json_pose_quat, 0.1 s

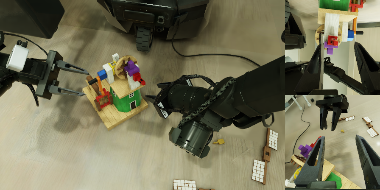R 272 -43 281, -4 100 -8, 92 0 -40, 44. L 209 118 218, -44 -68 -58, 86 -50 -8, 41. Camera 516 163 642, -56 -14 -82, -25 97 0
{"right": {"position": [0.272, -0.043, 0.281], "rotation": [0.574, -0.608, -0.415, -0.357], "gripper": 0.044}, "left": {"position": [0.209, 0.118, 0.218], "rotation": [0.199, 0.761, 0.460, -0.412], "gripper": 0.041}}

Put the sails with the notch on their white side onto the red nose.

{"right": {"gripper": 0.045}, "left": {"position": [0.250, 0.149, 0.168], "rotation": [0.164, 0.744, 0.552, -0.338], "gripper": 0.042}}
